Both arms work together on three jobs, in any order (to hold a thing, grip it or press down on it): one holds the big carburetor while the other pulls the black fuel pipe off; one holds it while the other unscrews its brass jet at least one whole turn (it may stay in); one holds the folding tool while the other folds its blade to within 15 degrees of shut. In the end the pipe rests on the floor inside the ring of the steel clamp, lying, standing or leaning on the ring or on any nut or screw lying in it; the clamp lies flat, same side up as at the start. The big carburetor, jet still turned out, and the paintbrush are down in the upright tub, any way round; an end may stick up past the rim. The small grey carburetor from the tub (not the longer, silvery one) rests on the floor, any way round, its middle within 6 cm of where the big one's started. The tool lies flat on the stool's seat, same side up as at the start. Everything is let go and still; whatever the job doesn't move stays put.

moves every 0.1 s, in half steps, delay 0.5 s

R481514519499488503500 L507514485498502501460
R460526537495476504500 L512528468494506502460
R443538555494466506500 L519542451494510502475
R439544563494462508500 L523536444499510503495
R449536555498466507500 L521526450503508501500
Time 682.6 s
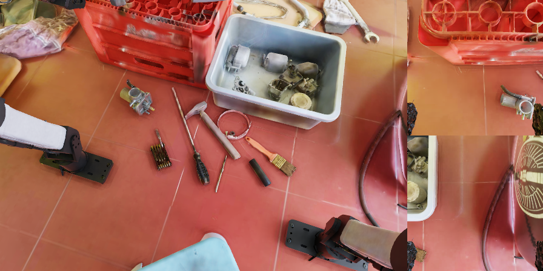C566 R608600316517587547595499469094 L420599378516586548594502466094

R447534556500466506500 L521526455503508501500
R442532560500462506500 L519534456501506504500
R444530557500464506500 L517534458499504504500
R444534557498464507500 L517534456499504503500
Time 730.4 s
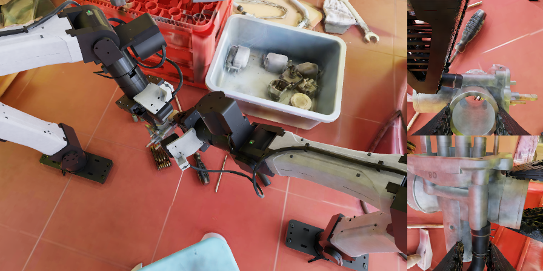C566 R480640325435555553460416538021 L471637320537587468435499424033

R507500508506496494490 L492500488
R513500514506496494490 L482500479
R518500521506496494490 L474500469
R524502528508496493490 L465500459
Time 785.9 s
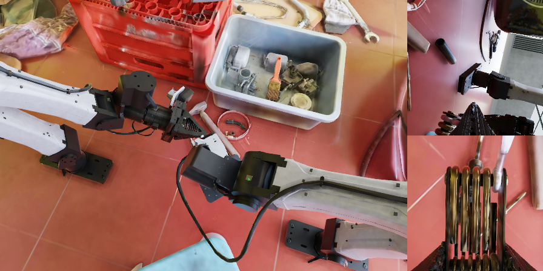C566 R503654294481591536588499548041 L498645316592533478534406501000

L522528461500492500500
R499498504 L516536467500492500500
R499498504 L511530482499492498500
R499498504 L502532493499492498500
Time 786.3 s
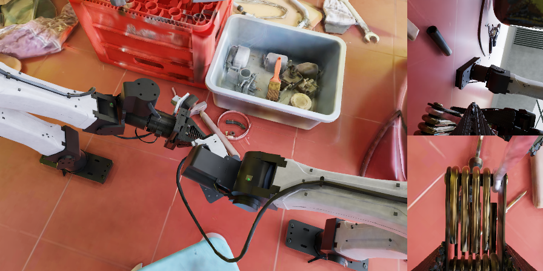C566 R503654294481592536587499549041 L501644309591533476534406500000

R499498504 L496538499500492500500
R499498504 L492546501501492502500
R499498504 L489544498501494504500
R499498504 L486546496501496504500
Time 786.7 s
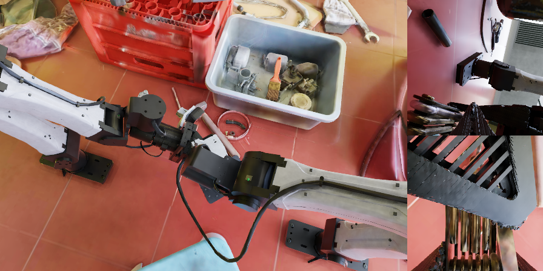C566 R503655293481592535587499549041 L504646301591534475535406500000

R499498504 L485548494500496506500
R499498504 L484552495500496506500
R499498503 L483554493501496508500
R499498503 L481554494501496508500
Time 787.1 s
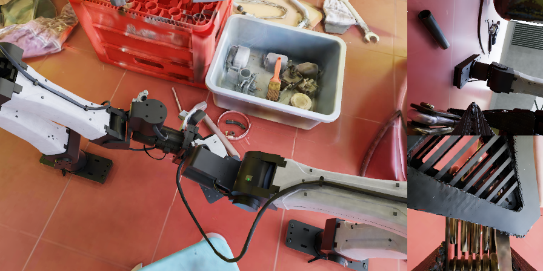C566 R503655293481592535587499549041 L506648301592531477532405501000

R499498503 L482548496501496508500
R499498504 L482546496499496511500
R499498504 L480546496500496513500
L480546496500496513500
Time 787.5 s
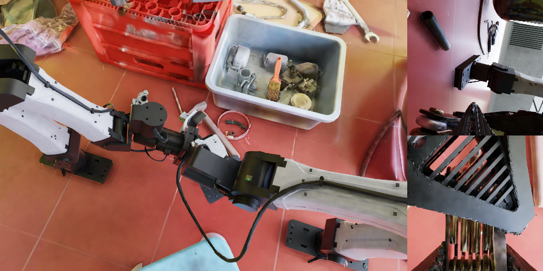C566 R503655293481592535587499549041 L506649301593530477531405501000

L480546496500496513500
L480546496500496513500
L480546496500496513500
L480548496500496513500
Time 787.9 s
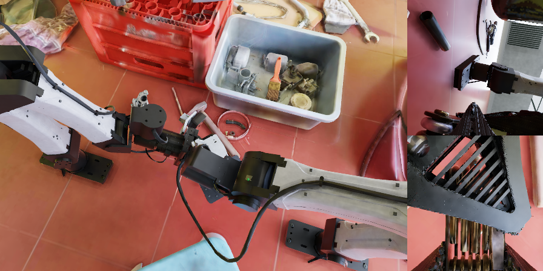C566 R503655293481592535587499549041 L506650301593528477529404501000

L482546496501496515500
L482546498500498517500
L482546498500498517500
L482546498500500517500
L482546498500500517500
L482546498498500518500
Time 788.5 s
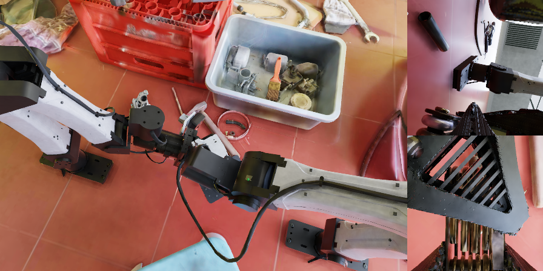C566 R503654294481592536587499549040 L506650301594526478527404500000

L482546498498500518500
L484546497498500518500
L482546496498500518500
L482546498500500517500
L484546497500500517500
L484546497498500518500
L484546497498500518500
L482546496498500518500
L482546498500500517500
L482546498500500517500
L484546497500500517500
L484546497498500518500
L484546497498500518500
L484546497498500518500
L484546495498500518500
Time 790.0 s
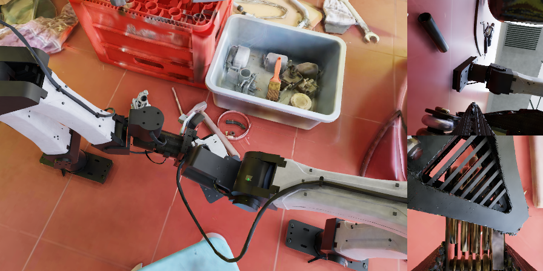C566 R503655294481592536587499549040 L506650301594526479527404500000

L470524500498500518500
L458504502500500517500
L441484506500500517530
R504502494 L434468510499500515530
R509506489492498496490 L447474512498500513519
R508506487492498496490 L437490513500500517500
R508508487492498496490 L428500512498502520500
R508506487492498496490 L418488513499504515500
R512482473492492496490 L418486513499504511500
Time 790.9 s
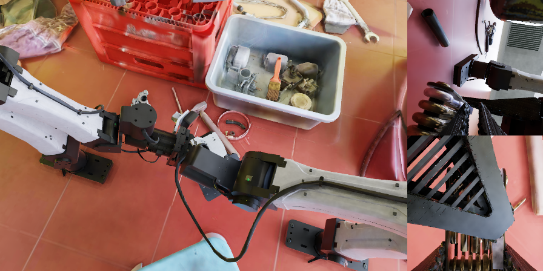C566 R502654295480590539588499548040 L501645301594528479528404501020

R515458459494486496490 L420496508501506515500
R520434447494480496490 L444514498501508515500
R523422437494476494490 L468520492501510515500
R529424435492474490490 L486516490501510510500
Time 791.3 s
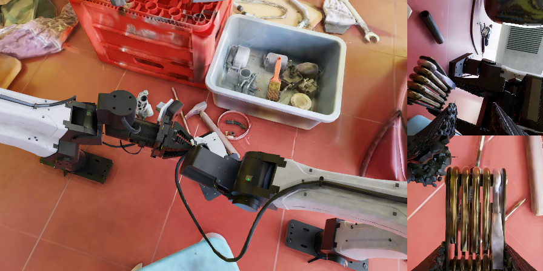C566 R502654295480590539588499548040 L492637304594528481529404502030

R536434433493474486490 L494508494502506506500
R540438431492474482490 L497498497503506501500
R542440431492474482490 L499494498504504499500
R538442426492472482490 L499492498504504499500
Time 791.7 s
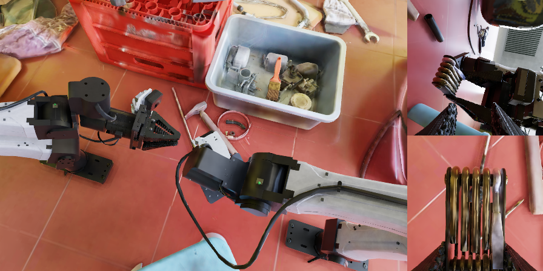C566 R502646293475588540586501552040 L482633307594529482530405503030

R535446418494470483490 L499490498503504497500
R534452414494470483490 L499490498505504496500
R530466407494470483490 L500488500505504496500
R527476406496472482490 L500488500505504496500
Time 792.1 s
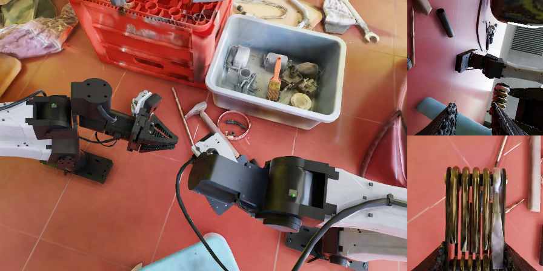C566 R502632286469587538579501561040 L481636306592533480534406503030

R522486404496472482490 L499488498505504496500
R516494406497474484490 L500488500505504496500
R511502409499478484490 L500488500505504496500
R507510409498478482490 L500488500505504496500
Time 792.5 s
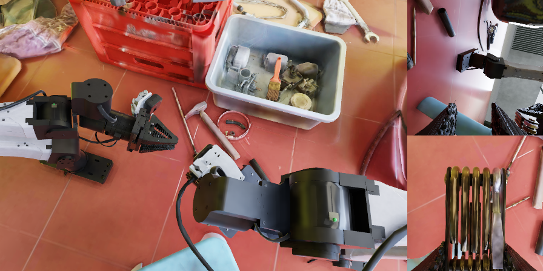C566 R502621275463586534569500573040 L481636306592534480535406504030

R503514410500478481490 L500488500503504497500
R503514410500478483490 L500488500503504497500
R504512412501478485490 L500486500503504497500
R504518412503480484490 L501486497503504497500
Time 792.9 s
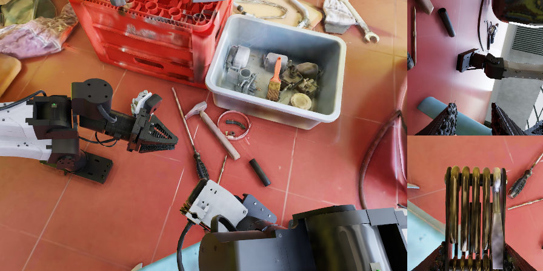C566 R501615260457586529554499584040 L481636306592534480535406503030

R502526415503480484490 L502486499502502495500
R505532428503482484490 L502484499504502494500
R508550455503490484490 L502484499504502494500
R508564474501496489490 L502484499504502494500
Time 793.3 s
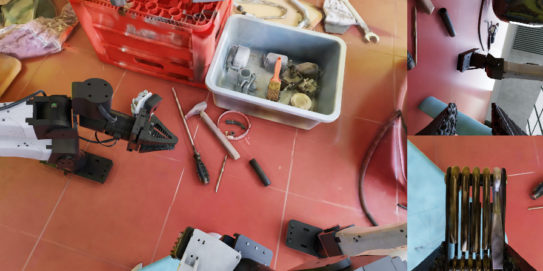C566 R498615245454586523541497591040 L481636306592534479535406503030

R508570487501500489490 L502484499504502494500
R511570490501500489490 L502484499504502494500
R509540489497500492490 L502486499
R509522489496500495490 L502488499
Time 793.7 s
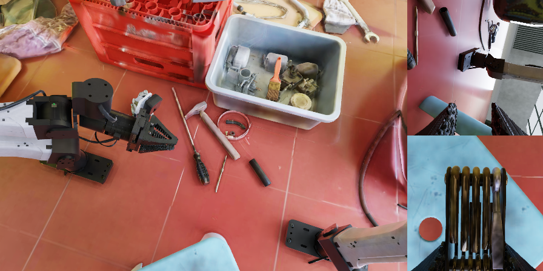C566 R496617232453586519529495596040 L480637306592534479536407503030

R512514492496500495490 L502488499
R516516492497500492490 L502490499
R519516494499500490528 L502490499
R520516495499500490528 L502490499
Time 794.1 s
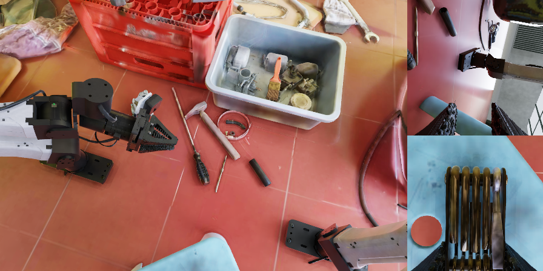C566 R496625231455587520528492596040 L480637306592534479535406502030

R520516495499500490525 L502490499
R523518494498498488500 L502490499
R525520493498498488500 L502490499
R525520493497498486500 L502490499
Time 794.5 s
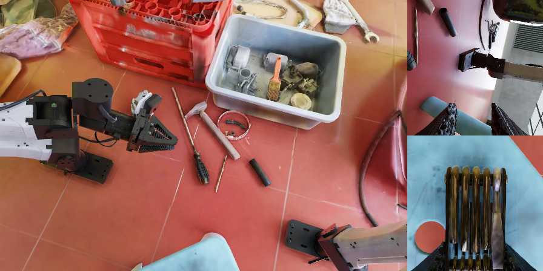C566 R495625230454587519528494596041 L480637306592534479535406501030

R526522495499498485500 L502490499
R526524495499498485500 L502492499
R531496492497498491500 L502496499
R535468490496498495500
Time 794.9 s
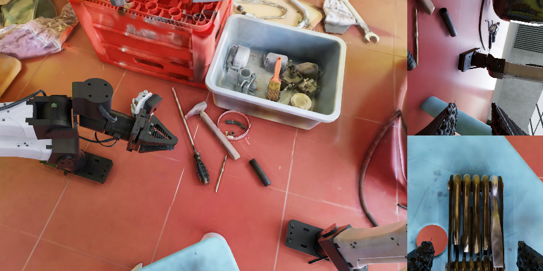C566 R494625230452586520529494596067 L480637306592534479535406501030

R538446489494498500500
R540438493494500500500
R544454500496500495500
R545476502500500487500
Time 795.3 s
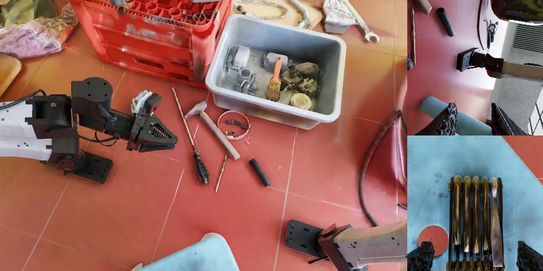C566 R494624230452585519529495596067 L481636306592533479534406501030

R543492502501498485500
R540498501502498482500
R540500499500498483500
R537500498501498485500
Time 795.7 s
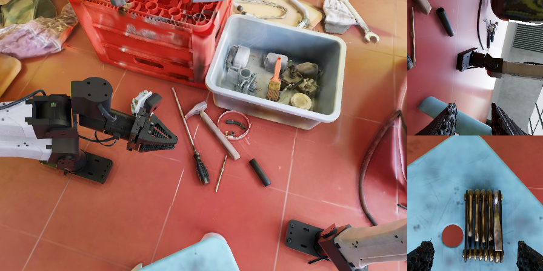C566 R494613228443581515528502596067 L481635306592533479534406501030

R537504498501498485500
R535506498501498485500
R536504500501498485500
R534504499501498485500
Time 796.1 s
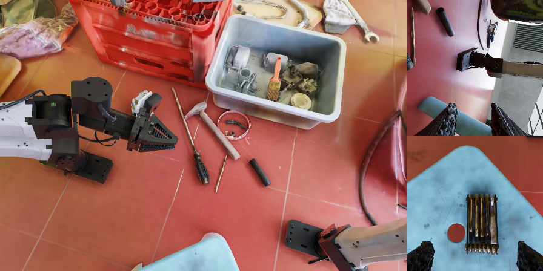C566 R495607228441579515529504596067 L481635306592533479534406501030

R534510499500498483500
R532516500500498483500
R532522500502498480500
R532522500502498480500
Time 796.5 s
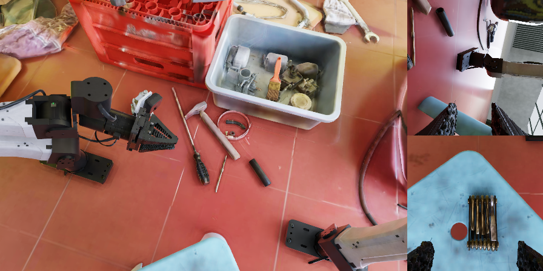C566 R496604228439578514529504596067 L481635306592533479534406501030

R532522500502498480500
R531522498502498482500
R529522499502498482500
R529522499502498482500
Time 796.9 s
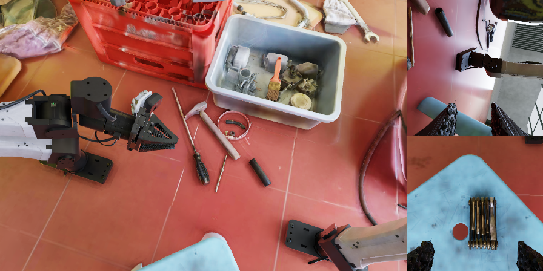C566 R496602228438577514529505596067 L481635306592533479534406501030

R529524499502498482500
R529524499502496480500
R529524499502496480500
R529524499500496481500
